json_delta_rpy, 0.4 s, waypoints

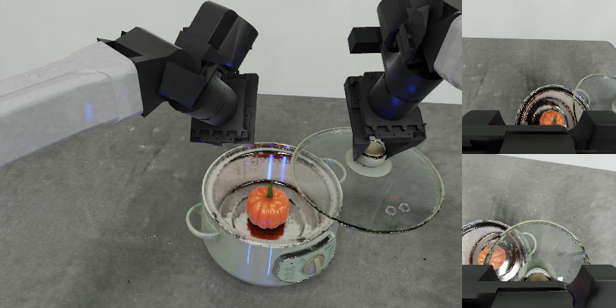R 406 -239 217, 47 5 -88, 13 -99 1, 42. L 416 -28 217, 69 -23 -69, -16 -97 16, 45. Camera -33 -61 601, 74 6 -67, 8 -100 0

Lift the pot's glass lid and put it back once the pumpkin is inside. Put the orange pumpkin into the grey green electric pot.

{"right": {"position": {"x": 0.4, "y": 51.2, "z": 5.8}, "rotation": {"roll": -0.2, "pitch": -0.1, "yaw": 6.5}, "grip": 0.00}, "left": {"position": {"x": 19.9, "y": 51.9, "z": 9.9}, "rotation": {"roll": -0.1, "pitch": -0.2, "yaw": 6.4}, "grip": 0.70}}
